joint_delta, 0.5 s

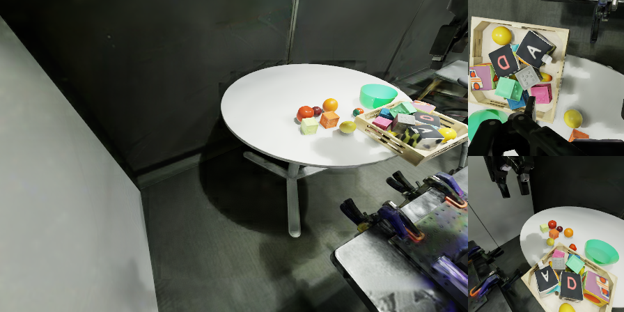R joints -9 -22 -5 -143 -18 116 -10, 378 -156 344, -10 -23 -97, -10 97 -22, 88. Camera 153 539 556, 65 -25 -72, -43 -90 -7

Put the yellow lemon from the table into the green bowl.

R530635459533544630317500
